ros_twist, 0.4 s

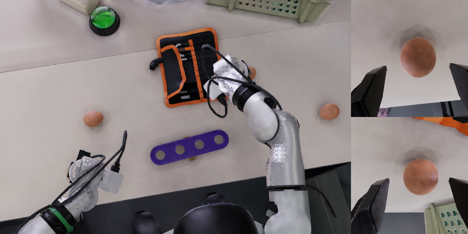R 407 -197 40, 21 -43 -88, 94 34 6, 66. L 221 269 46, 17 36 -92, -92 40 -1, 68. Camera 68 50 933, 28 -5 -96, -17 -99 0

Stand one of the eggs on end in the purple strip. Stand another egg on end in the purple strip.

right_twist: {linear: {x: 0.012, y: -0.020, z: -0.050}, angular: {x: 0.01, y: 0.00, z: -0.01}}
right_gripper: {position: 0.060}
left_twist: {linear: {x: 0.009, y: 0.021, z: -0.051}, angular: {x: 0.03, y: 0.00, z: 0.00}}
left_gripper: {position: 0.062}
